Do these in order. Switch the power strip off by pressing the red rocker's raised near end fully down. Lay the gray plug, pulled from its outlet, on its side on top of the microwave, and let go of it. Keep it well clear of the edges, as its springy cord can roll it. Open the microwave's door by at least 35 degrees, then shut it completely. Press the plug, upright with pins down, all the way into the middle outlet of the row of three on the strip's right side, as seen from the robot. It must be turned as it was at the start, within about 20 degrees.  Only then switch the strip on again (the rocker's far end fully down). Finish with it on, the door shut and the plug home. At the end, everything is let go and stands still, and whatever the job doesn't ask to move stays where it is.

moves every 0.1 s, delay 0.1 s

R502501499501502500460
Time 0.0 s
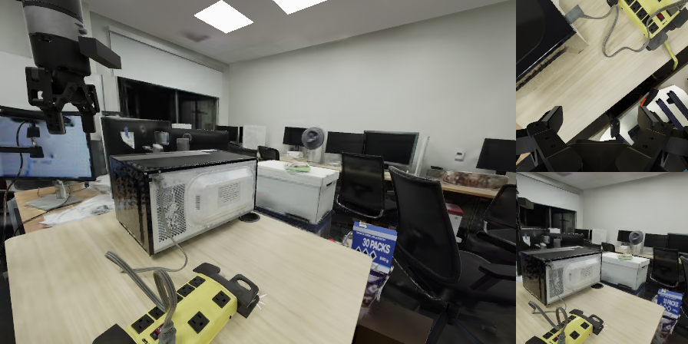C513 R410509350502600500522499402085

R503502497501503501460
R511507491504511503460
R517513485507518505460
R526519477511528508460
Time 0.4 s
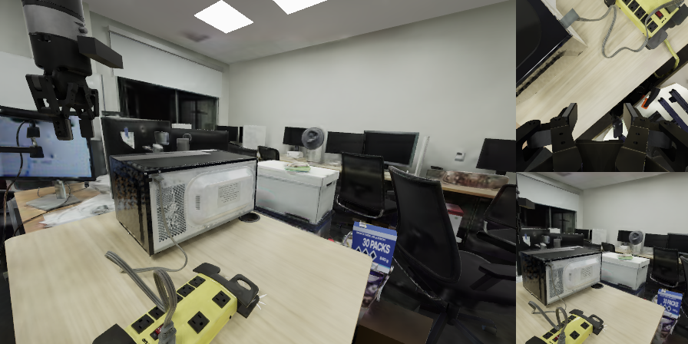C513 R412510349500600503514503401048

R530522474512532509460
R534524471513536510471
R534524471513536510486
R534524471514536510500
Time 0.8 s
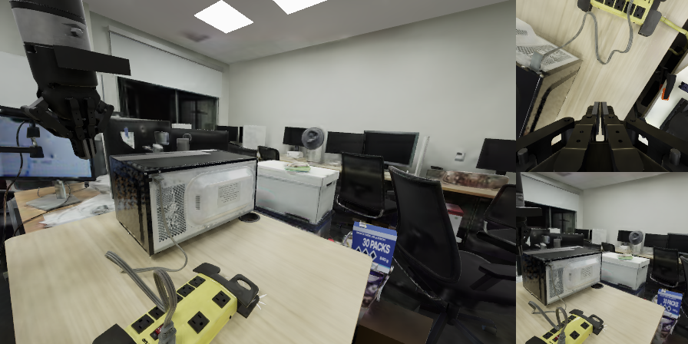C513 R424517340494598519473517405002

R534524471514536510500
R534525472514536510500
R534524471513536510500
R534525472513536510499
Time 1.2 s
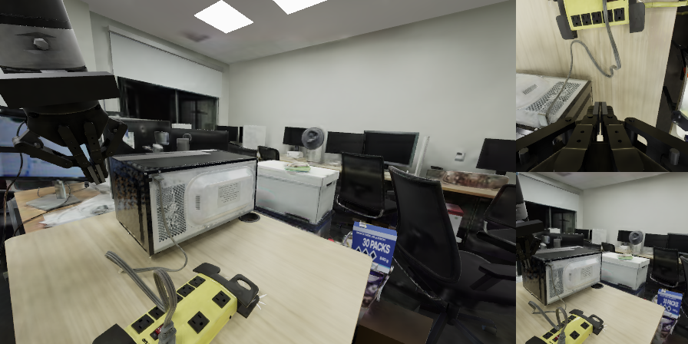C513 R437525329497592538433526431001

R535525471514536510499
R533528473514536510499
R531530473514536510499
R528535475514536510499
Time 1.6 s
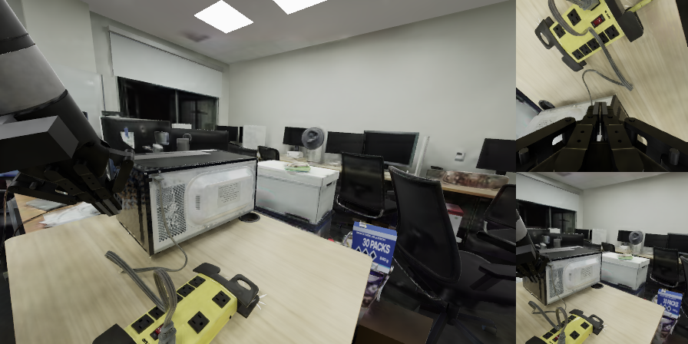C513 R449534319507585553407525472001

R526538476514536510499
R521541480514535510499
R518543482514534510499
R513540486512530508499
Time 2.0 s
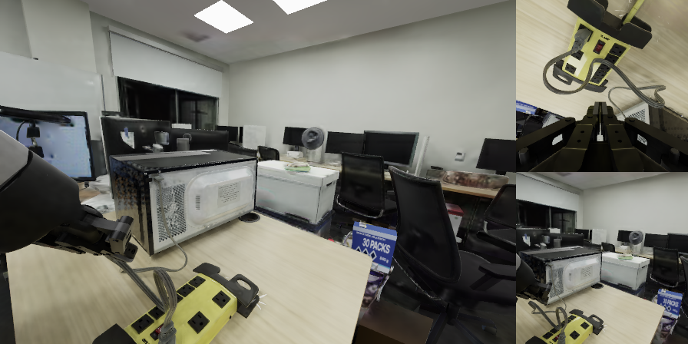C513 R459547311523577560403515519001

R509537488511527507499
R504528493508520506499
R502522495507515505499
R501512498503508503499
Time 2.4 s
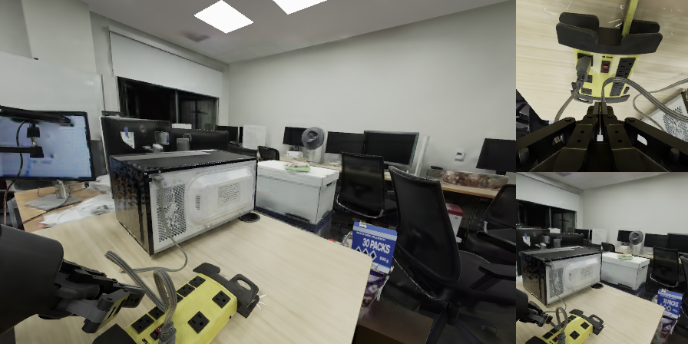C513 R463558306536572560413503549001

R500508499502505502499
R499503501
R498503502
R497502502
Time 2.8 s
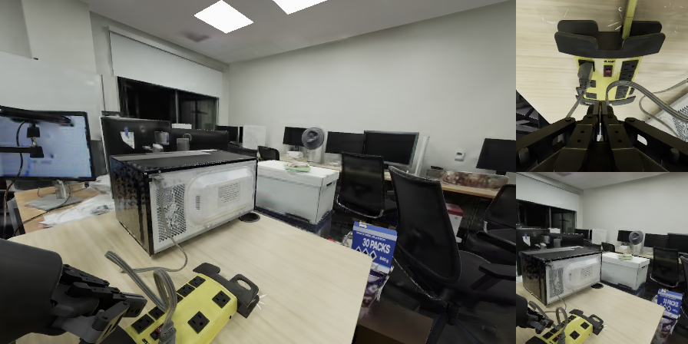C513 R464560306539571559416501554001

R497502501
R498502501
hold
hold
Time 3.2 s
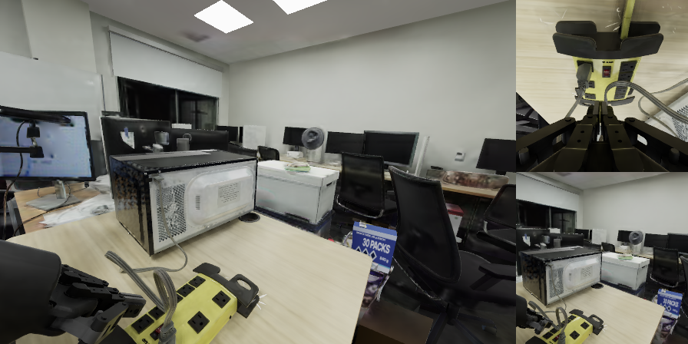C513 R463561306538571559416500555001

hold
hold
R500505504
R501510507
R502514509
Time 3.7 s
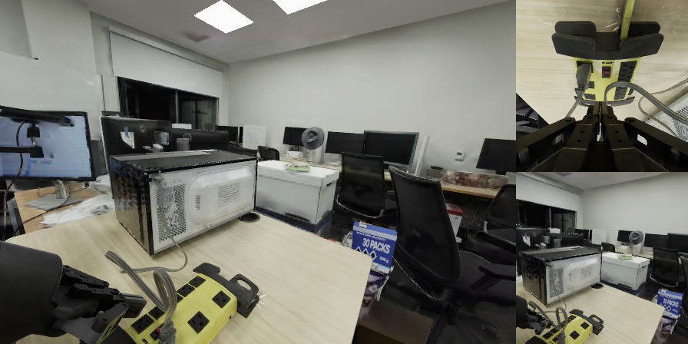C513 R463562306538571559416500555001

R503514508
R503514509
R503515509
R503515509
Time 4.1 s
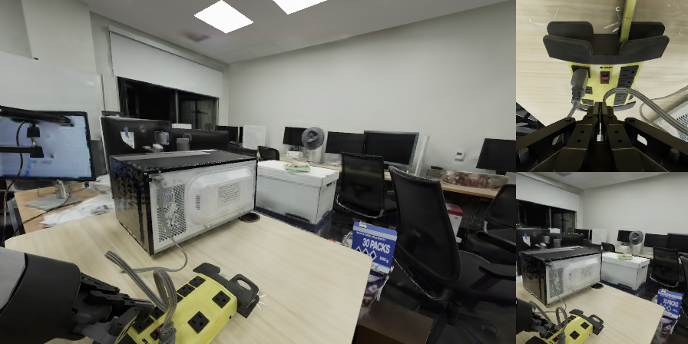C513 R464567309539571559416500555001

R502514509
R501509506
R501508506
R502508505
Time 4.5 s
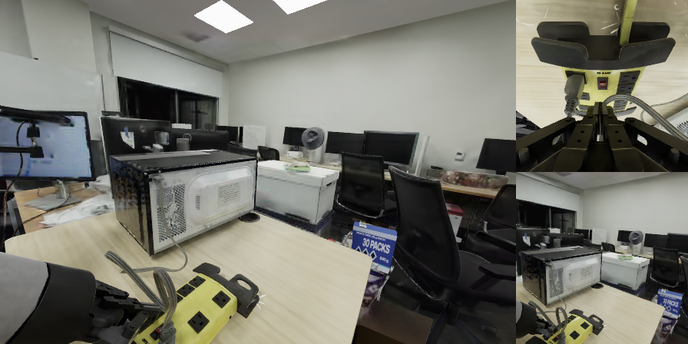C513 R465571312538571559416500555001

R502510507
R502510506
R501509506
R501508505
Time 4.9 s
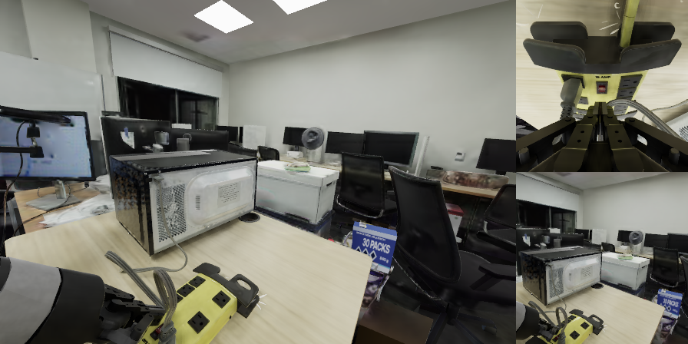C513 R466574314538571559416500555001

R501506504
R501506503
R501506503
R501505503
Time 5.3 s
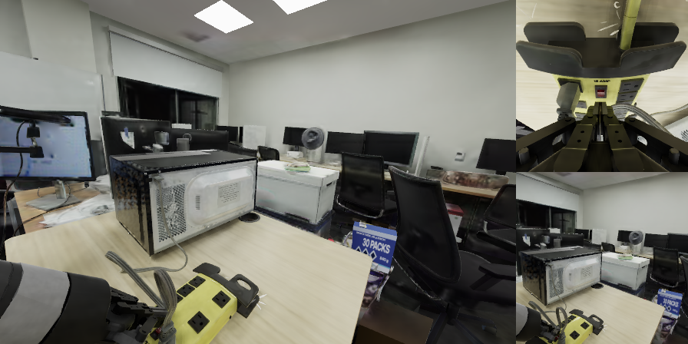C513 R466576315538571559416500555001

R501505502
R500504501
R499504500
R499503499
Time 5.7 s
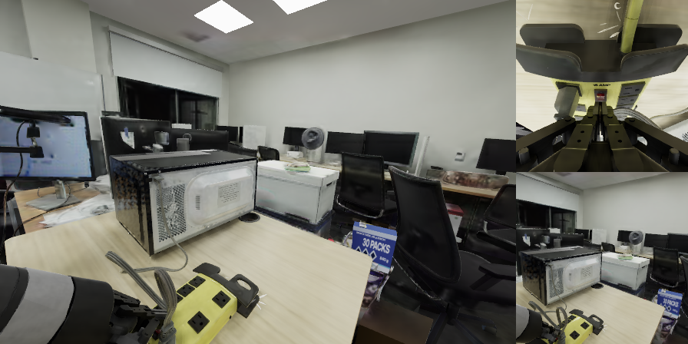C513 R466578315538571559416500555001

R499503499
R499503498
R499503498
R500503498
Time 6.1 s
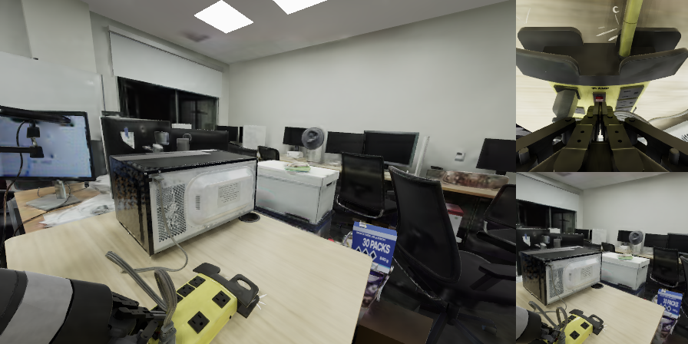C513 R466579315538571559416500554001

R500502498
R500500500
R500500500
R497500501
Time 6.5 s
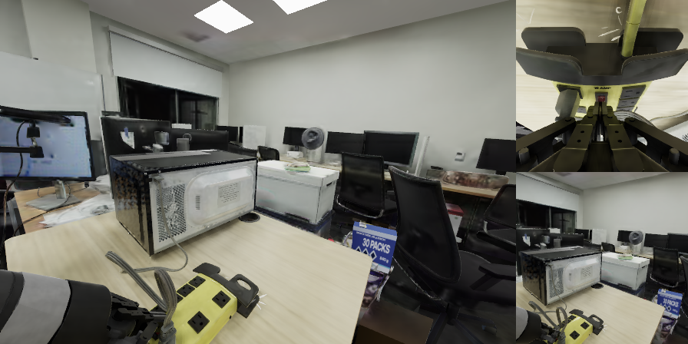C513 R466579315539571559416500555001

hold
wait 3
R500499498
R499498497
R496494491
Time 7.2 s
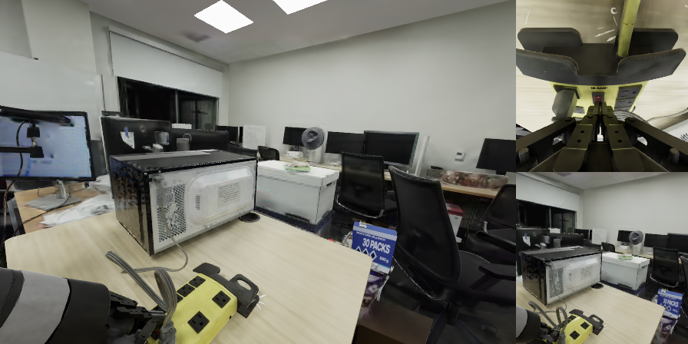C513 R465578315538571559416500554001

R493491486
R490487480501501500540
R489486479502501501540
R496486478503502502540
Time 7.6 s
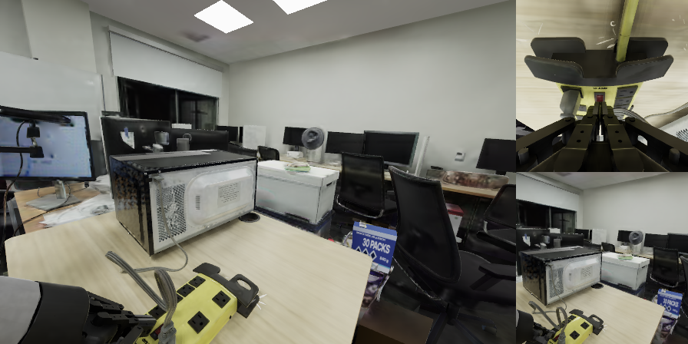C513 R463575310538571560416499555008

R504488478502502503528
R516492481502502503516
R521494483502502502500
R522503494503502502500
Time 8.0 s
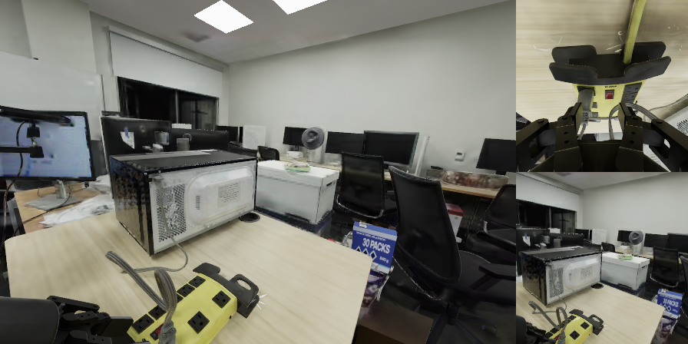C513 R465572303537570561418494557042

R520510503503502502500
R515516513502501503500
R513516515502501502500
R508513514502501502500
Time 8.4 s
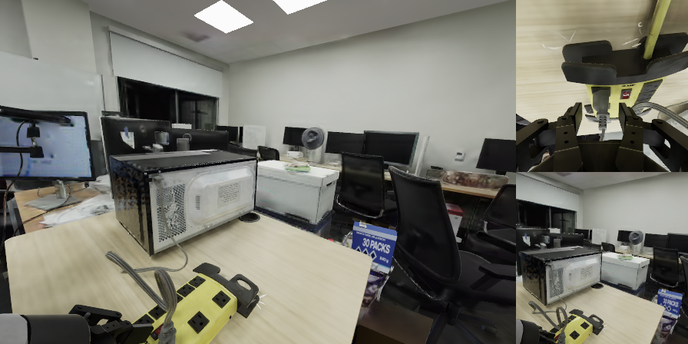C513 R471575304536569562419490558043

R507511511
R505506506
R504503504
R502500501
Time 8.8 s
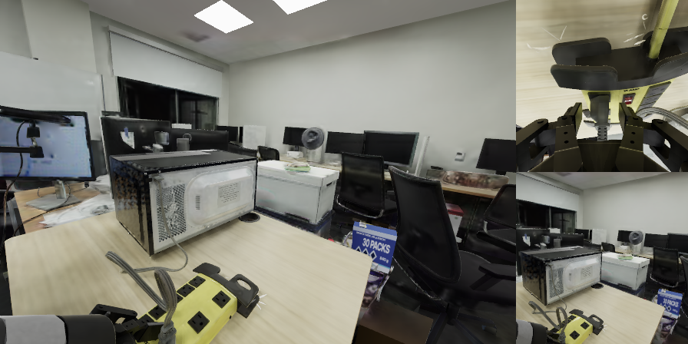C513 R473579307536569563420488559043

hold
hold
hold
R501500501500500501460
R501500501500500501460
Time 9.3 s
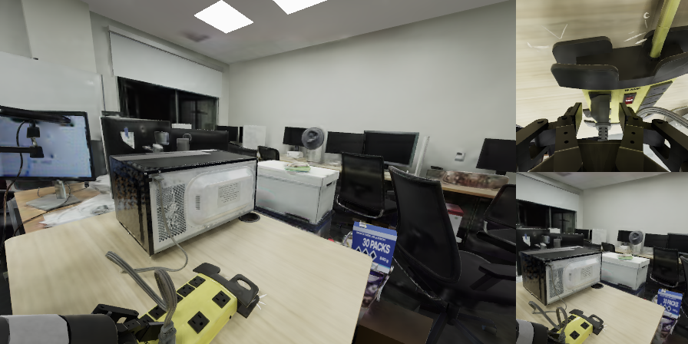C513 R473579307536569563420488559042

R500500500500500500460
R500500500500500500474
R500500500500500500478
R500500500500500500478
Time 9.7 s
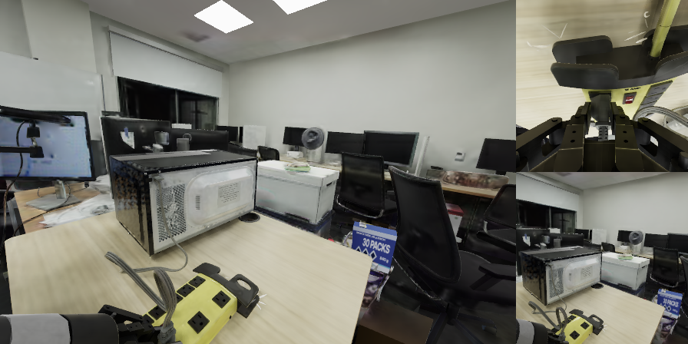C513 R473579308536569563420488559022

R500500500500500500478
hold
hold
hold
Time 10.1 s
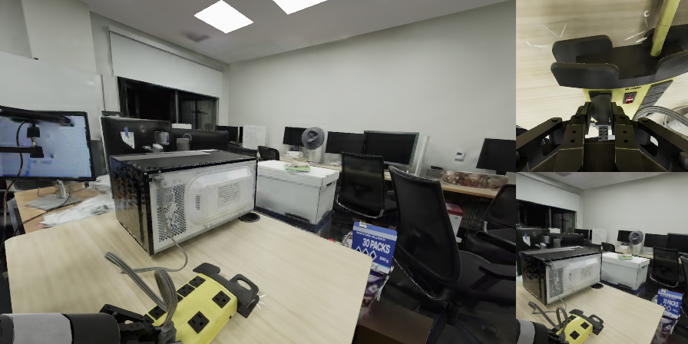C513 R473579308535569563420487559022

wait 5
R500498499
R501496499
R501494499
R502493499
R502491499
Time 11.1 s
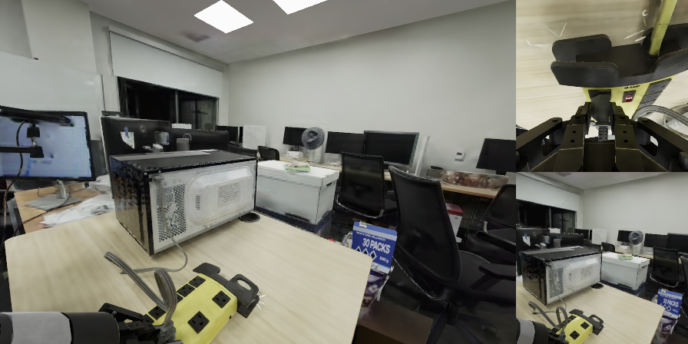C513 R473578308535569563420487559022

R502491499
R501491498
R502492498
R502491498
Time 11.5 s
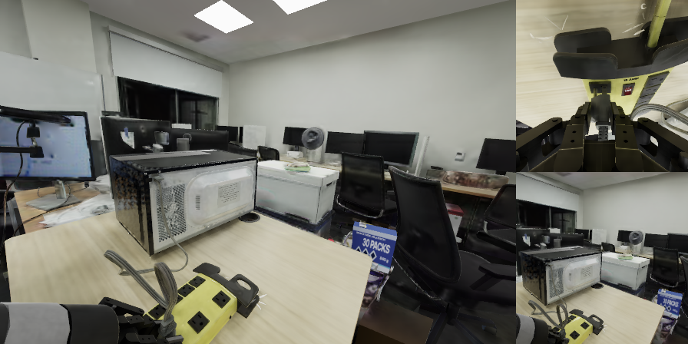C513 R474576307535569563420487559022

R502491499
R502490499
R502489498
R502486498
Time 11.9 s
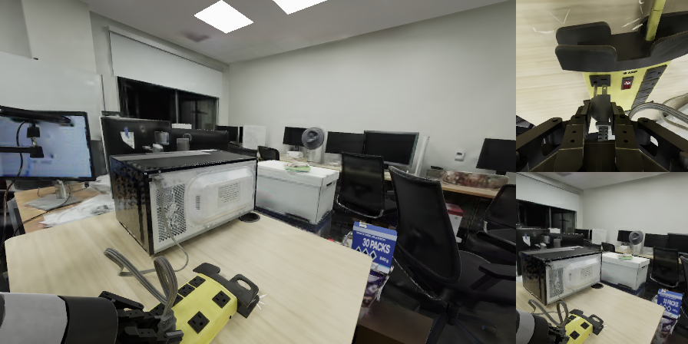C513 R474573307535569563420487559022

R502483498
R502488498
R502494498
R501499499
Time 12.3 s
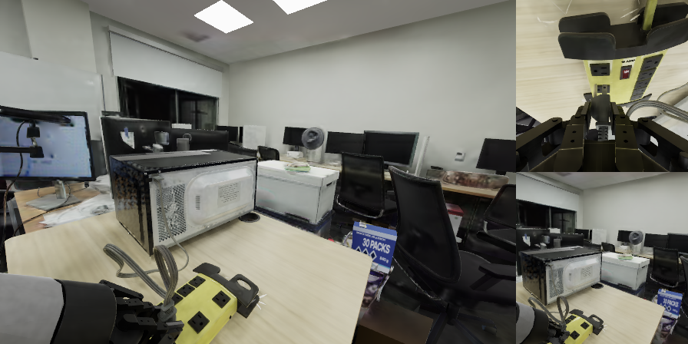C513 R474569307535569563420487559022

R501498499
R501498499
R501499499
hold
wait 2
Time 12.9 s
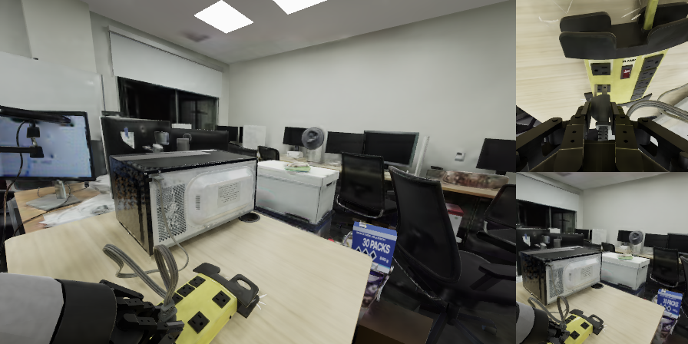C513 R474568307535569563420487559022

hold
R500497500500499499490
R499495501499499498490
R496483503496494494490
R492473505493489491490
R487455510488481485490
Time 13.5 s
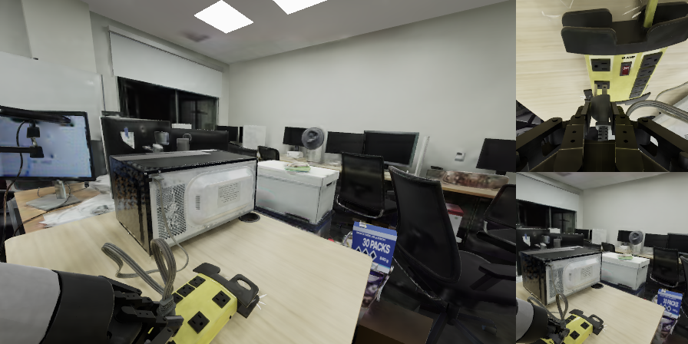C513 R474565307536569563417492556022

R483446514485477481490
R478439523482474478490
R474441530482473477490
R470448540482472477490
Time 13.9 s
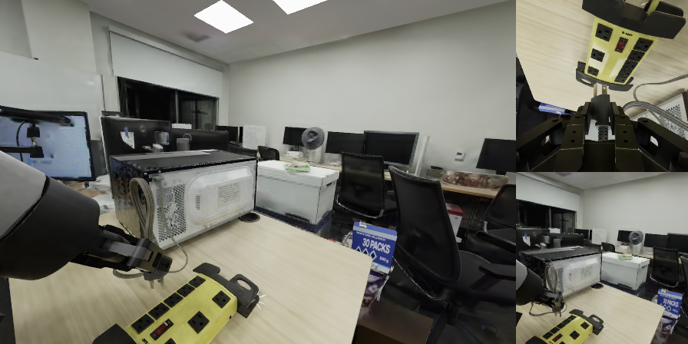C513 R467546313535572559407521529022

R468455545482472477490
R466463552482472477490
R465467555482472477490
R464471557482472477490
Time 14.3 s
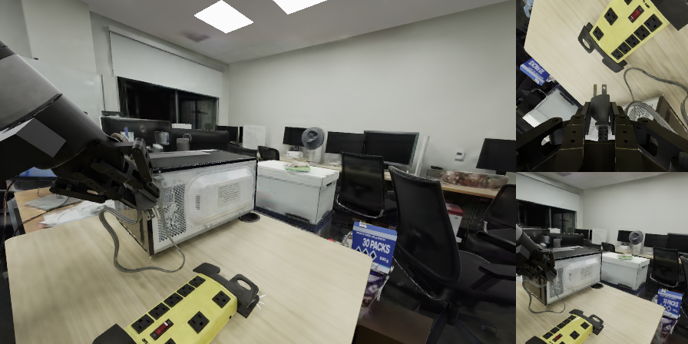C513 R456529329537575555414550489022

R464472557482472477490
R464473558482472477490
R465474559482472477490
R470477563482472476490
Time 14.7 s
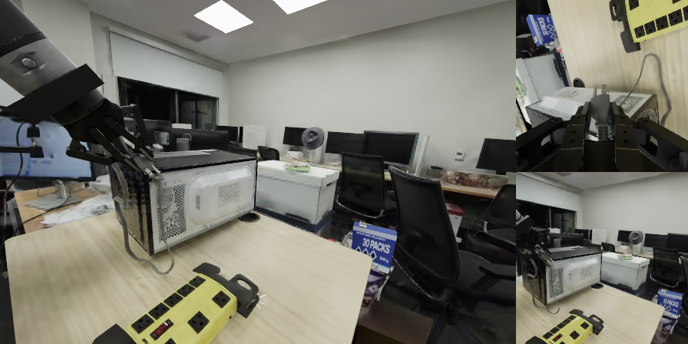C513 R443519349540576552442565450022

R475480565482472476490
R482487570482472477490
R487492571482472477490
R493498573482472477490
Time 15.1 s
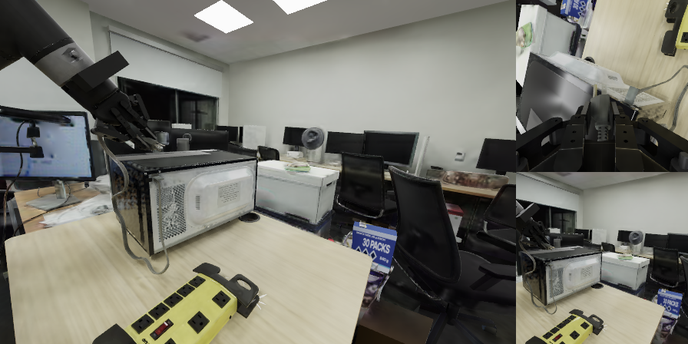C513 R435512373545574549484561422022

R496501573482472477490
R501505573481473477490
R505507573482473477490
R511510568483474478490
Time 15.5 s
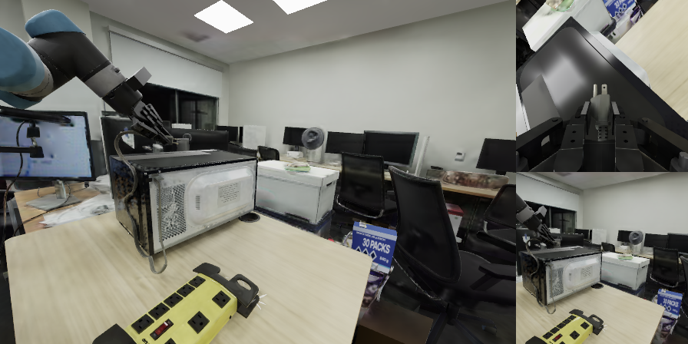C513 R434512399550572549529540413022

R514512563484474479490
R516513552486478482490
R515513544488482484490
R512510530491488489490
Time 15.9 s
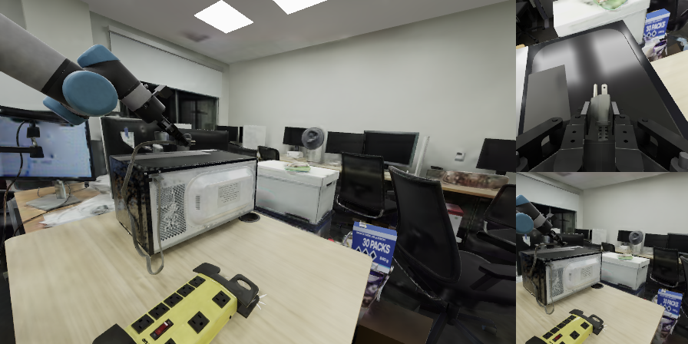C513 R440516420552568551561512421022

R509508522493491492490
R504504512496495496490
R501503507498497498490
R499501503
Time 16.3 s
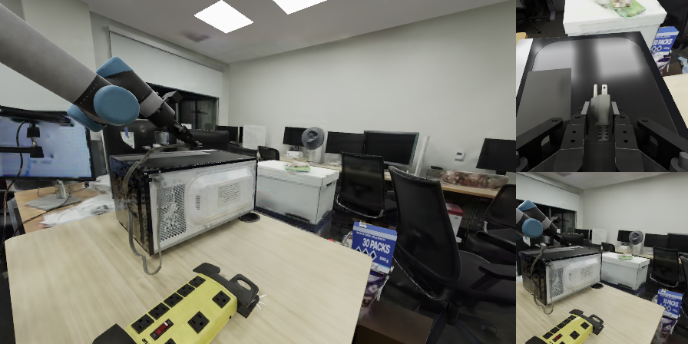C513 R443519427553567551569500428022

R499501502
R499501502
R499502501
R499502501
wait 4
R500503500
R501505501
R501507501501500500490
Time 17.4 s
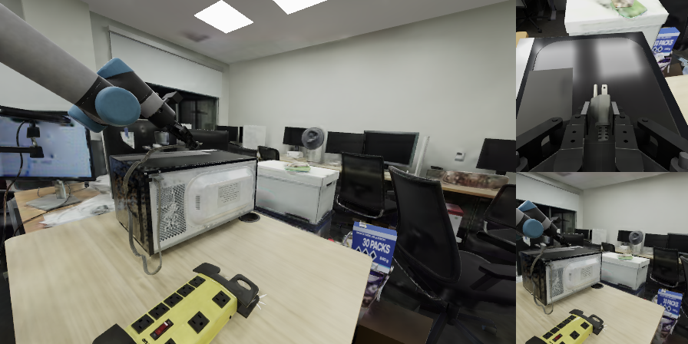C513 R443519428553567551569500428022

R501506501
R501506500
R501504499
R501504499
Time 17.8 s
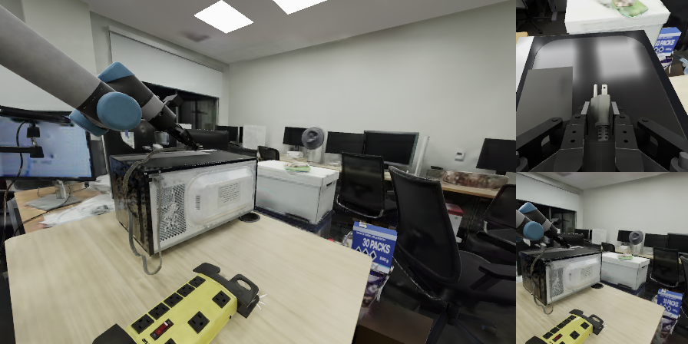C513 R443521429553567552570500428022

R501504499
R502505500
R501505499501501501490
R501504499
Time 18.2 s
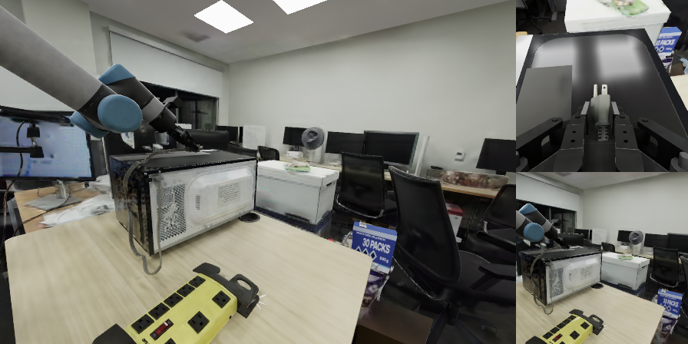C513 R443522429553567552570501428022

R501504499
R502504499
R502504499
R502503499
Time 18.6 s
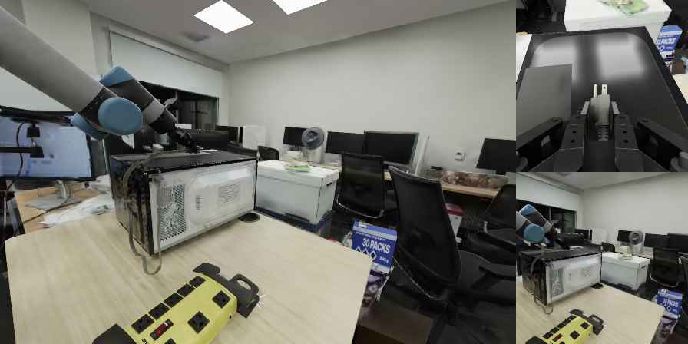C513 R443523429553567552569502428022

R502504499
R502504499
R501504499
R501504498
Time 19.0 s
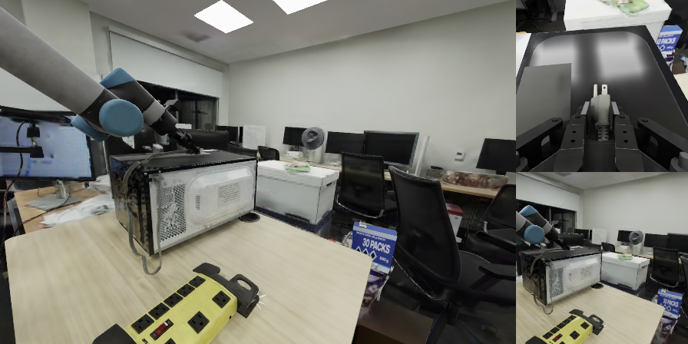C513 R444524429553567552569502428022

R501504498
R501504498
R501503499500500500525
R501502499500500500525
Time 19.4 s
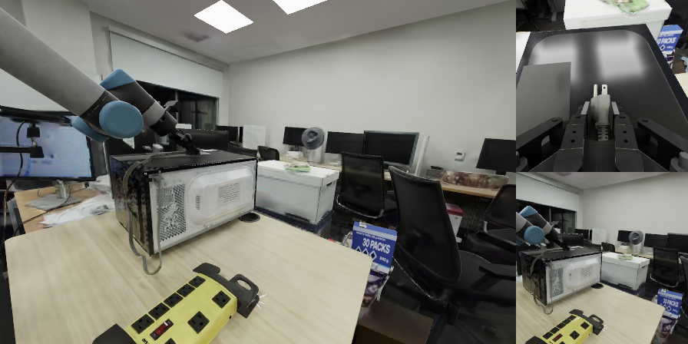C513 R444525429553567552569502428022

R501502499500500500525
R501502498500500500517
R501502498500501500505
hold
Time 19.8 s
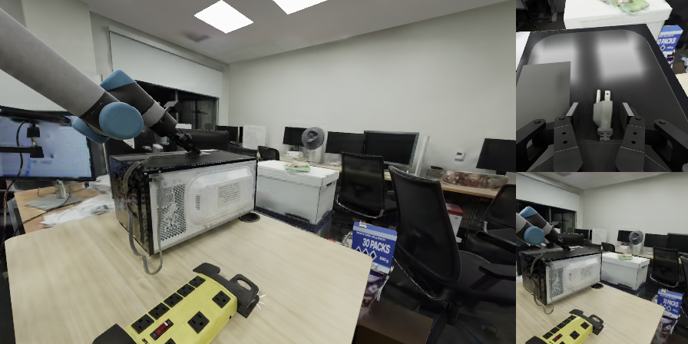C513 R444525429553566553569501428047

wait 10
R500499500
R500497500
R498491499
R497485498
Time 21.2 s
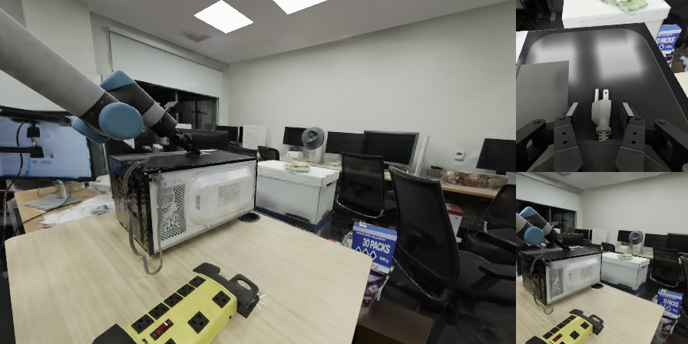C513 R444525429554567552569501427047

R495475497500502502500
R493468496500504503500
R483466500500511507500
R473469503500516510500
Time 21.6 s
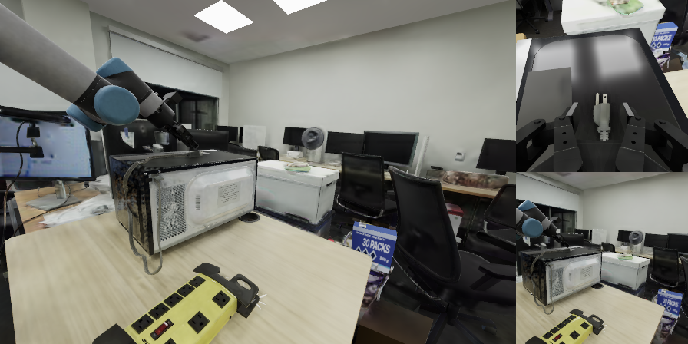C513 R442518427553569549566503425047

R464483510500523514500
R461494512500527517500
R459505515500530519500
R459506515500531520500
